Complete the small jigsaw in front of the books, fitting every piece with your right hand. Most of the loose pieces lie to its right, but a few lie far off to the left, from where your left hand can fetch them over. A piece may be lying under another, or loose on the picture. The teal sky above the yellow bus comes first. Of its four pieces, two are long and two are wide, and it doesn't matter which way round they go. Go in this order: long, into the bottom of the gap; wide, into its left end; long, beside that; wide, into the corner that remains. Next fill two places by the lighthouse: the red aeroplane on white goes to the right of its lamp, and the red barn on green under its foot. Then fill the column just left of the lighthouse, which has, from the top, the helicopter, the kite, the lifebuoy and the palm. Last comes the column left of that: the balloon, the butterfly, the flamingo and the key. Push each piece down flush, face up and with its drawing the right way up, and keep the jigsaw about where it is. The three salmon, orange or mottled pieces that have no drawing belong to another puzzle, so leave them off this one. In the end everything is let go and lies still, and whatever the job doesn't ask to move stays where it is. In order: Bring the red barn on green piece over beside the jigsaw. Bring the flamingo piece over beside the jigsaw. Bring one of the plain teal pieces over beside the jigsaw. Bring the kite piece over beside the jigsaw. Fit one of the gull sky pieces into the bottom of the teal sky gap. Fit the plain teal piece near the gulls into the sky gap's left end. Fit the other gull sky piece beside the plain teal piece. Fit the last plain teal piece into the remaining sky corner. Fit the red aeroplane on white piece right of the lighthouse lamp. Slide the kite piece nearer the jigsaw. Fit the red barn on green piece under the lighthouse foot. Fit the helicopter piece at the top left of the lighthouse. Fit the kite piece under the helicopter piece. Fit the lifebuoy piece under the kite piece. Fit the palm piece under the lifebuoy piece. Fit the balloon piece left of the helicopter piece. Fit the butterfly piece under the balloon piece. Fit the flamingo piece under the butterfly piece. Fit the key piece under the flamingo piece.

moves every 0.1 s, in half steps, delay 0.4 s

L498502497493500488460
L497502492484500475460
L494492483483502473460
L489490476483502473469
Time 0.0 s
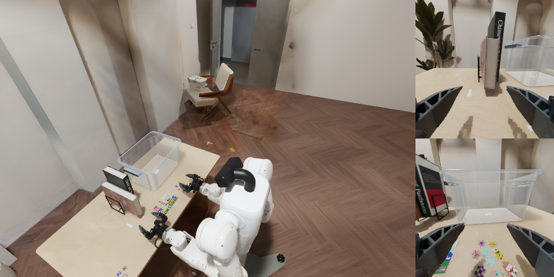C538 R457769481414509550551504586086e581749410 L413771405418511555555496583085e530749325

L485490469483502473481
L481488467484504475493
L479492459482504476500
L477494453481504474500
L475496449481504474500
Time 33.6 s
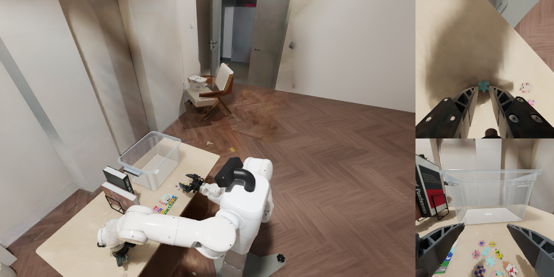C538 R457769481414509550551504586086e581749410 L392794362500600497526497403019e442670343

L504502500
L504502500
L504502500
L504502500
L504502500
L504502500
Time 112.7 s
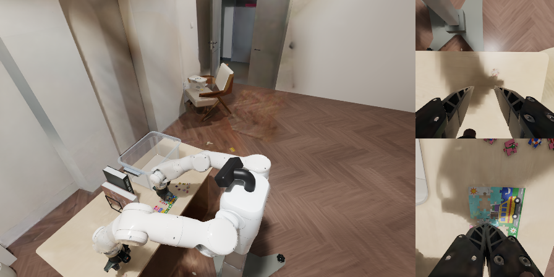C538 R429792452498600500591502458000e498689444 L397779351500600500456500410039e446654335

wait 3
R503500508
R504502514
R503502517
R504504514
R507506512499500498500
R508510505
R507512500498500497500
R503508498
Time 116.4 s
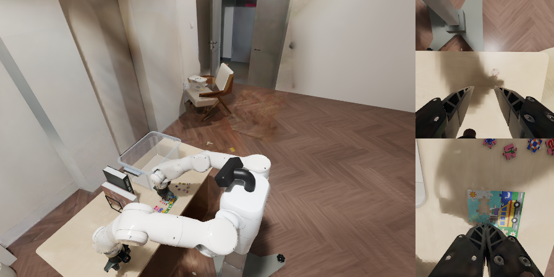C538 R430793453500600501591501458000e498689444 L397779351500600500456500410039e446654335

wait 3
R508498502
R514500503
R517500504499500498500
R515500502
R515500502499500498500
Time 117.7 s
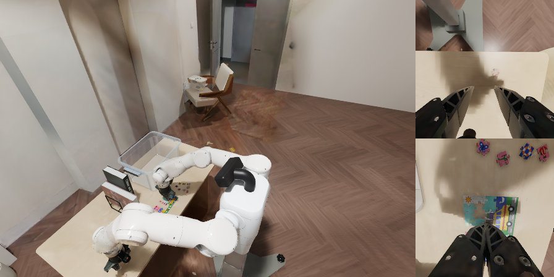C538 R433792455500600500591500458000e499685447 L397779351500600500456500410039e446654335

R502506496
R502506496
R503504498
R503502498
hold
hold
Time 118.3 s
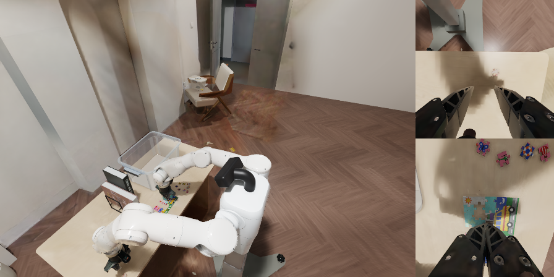C538 R433793455499600500590501457000e499685447 L397779351500600500456500410039e446654335

hold
R498500501
R497500502
R497502502
R498502501
hold
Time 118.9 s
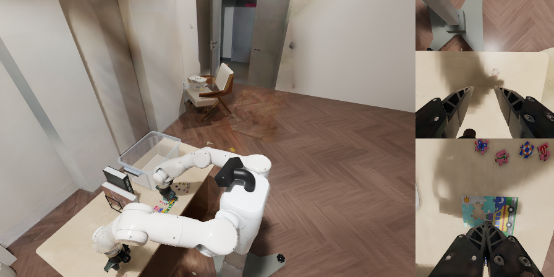C538 R433793455500600500591500458000e499686447 L397779351500600500456500410039e446654335

hold
hold
hold
hold
hold
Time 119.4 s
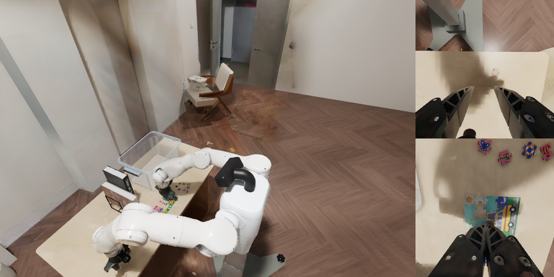C538 R432793455500600500591500458000e499686447 L397779351500600500456500410039e446654335

R501496502
R501492502
R493492500
R486494497
R486500492
R489502493
R488502496
R493500497
Re500496504
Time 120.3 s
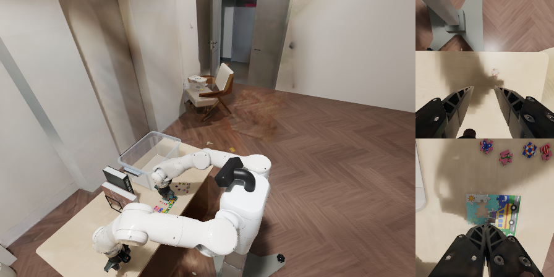C538 R431792454500600500591500458000e498687446 L397779351500600500456500410039e446654335

hold
hold
hold
hold
R500500507
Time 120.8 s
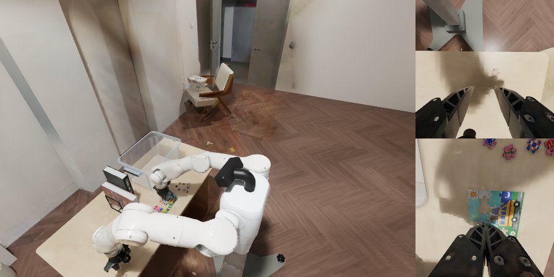C538 R430793453500600500591500458000e498690444 L397779351500600500456500410039e446654335

R500500512
R502502515
R504504514
R505506508
R507510503e502504503
R506508501
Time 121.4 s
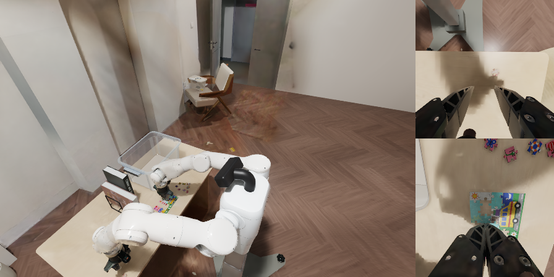C538 R429792455499600500591500458000e498690444 L397779351500600500456500410039e446654335

R503504501
hold
hold
hold
hold
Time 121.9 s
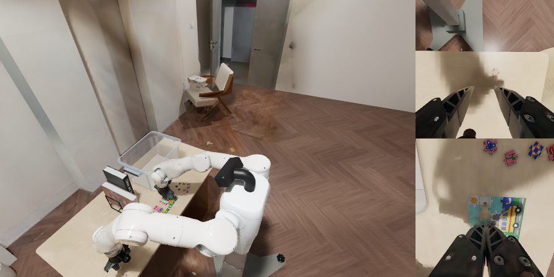C538 R430794456500600500591500458000e499691445 L397779351500600500456500410039e446654335

R502502499
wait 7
R497492499
R496484500
R502484499500516500500
R511488495500532500500
R519488493500538500500
R519486493498538501500
R520486494498536501500
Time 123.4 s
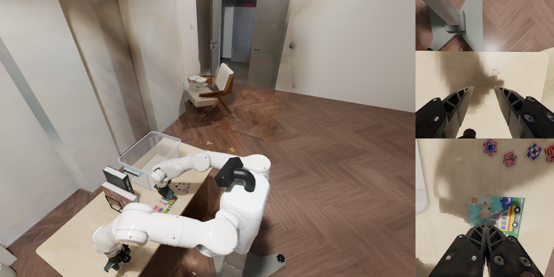C538 R431793456500600500590500455000e499689446 L397779351500600500456500410039e446654335

R521488496500536500500
R518488495497538499500
R517490497497538499500
R511492502500538500500
R508492502498538501500
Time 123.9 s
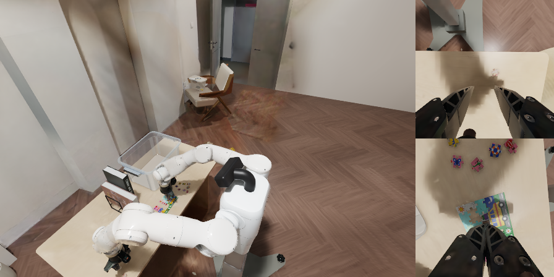C538 R436790455500600501569501428000e501682452 L397779351500600500456500410039e446654335

R502496506498538501500e502494503
R498502511498538501500e495498492
R486502526504536500500
R481502526502538499500
R474508519500538500500
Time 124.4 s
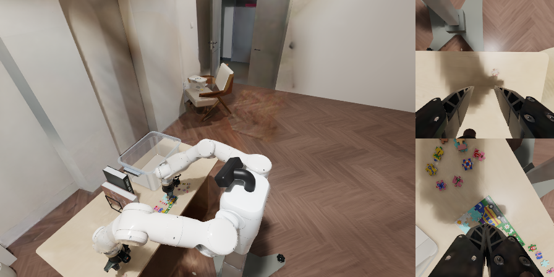C538 R439788455500600500539500408000e504680458 L397779351500600500456500410039e446654335

R471510521501538502500
R468512520502538506500e486528471
R474512526504534507500
R483508518503522505500
R486506509500516504500
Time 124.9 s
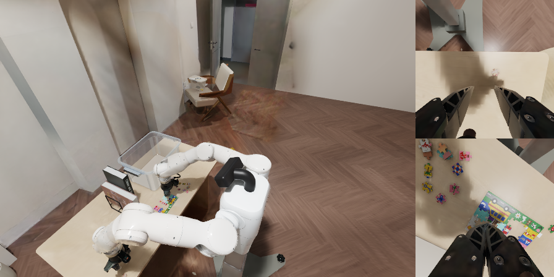C538 R435789460500600500505500400000e503685455 L397779351500600500456500410039e446654335

R484504505500518507500
R484506508500520507500
R488506507500518507500
R490504504500512504500e496498493
R492502503499514503500e495498492
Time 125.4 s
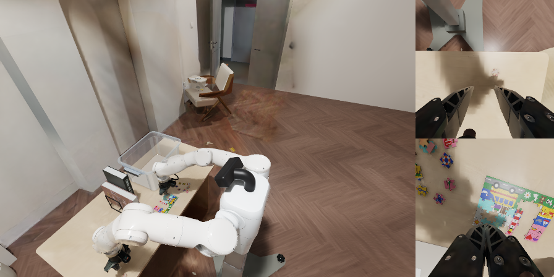C538 R430791464496600502481501402000e501690452 L397779351500600500456500410039e446654335

R485500514503520505500
R485502514502524506500
R492504503499516506500
R494502499499506503500
hold
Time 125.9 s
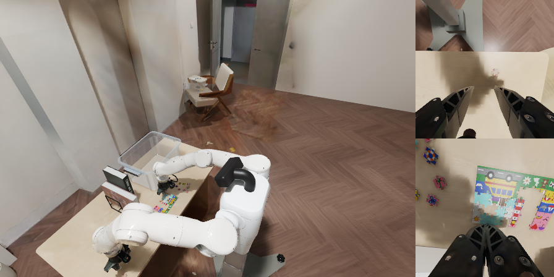C538 R427792466491600503466500406000e501691451 L397779351500600500456500410039e446654335

hold
hold
hold
R501502497
R501504497
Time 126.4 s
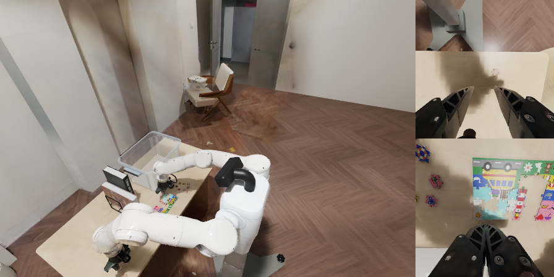C538 R426792467489599504457499410000e501692451 L397779351500600500456500410039e446654335

R502506499
R500506500
R500504500
R500504500
hold
hold
